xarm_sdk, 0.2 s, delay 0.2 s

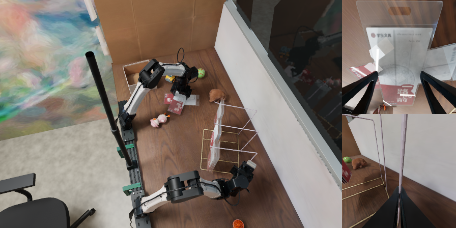R 568 -175 148, 78 61 -16, 62 -79 -1, 3. L 379 390 21, -7 -4 -100, 83 -56 -4, 82. Camera 101 -458 1240, 13 51 -85, 97 -24 0
right.set_servo_cartesian([568.4, -175.0, 148.5, -174.7, -80.7, 32.8])
right.set_gripper_position(28)
left.set_servo_cartesian([378.6, 390.4, 20.7, -177.8, 4.1, 56.3])
left.set_gripper_position(769)

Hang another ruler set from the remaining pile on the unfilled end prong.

right.set_gripper_position(0)
left.set_servo_cartesian([404.0, 367.5, 95.3, -179.6, -11.3, 45.5])
left.set_gripper_position(668)
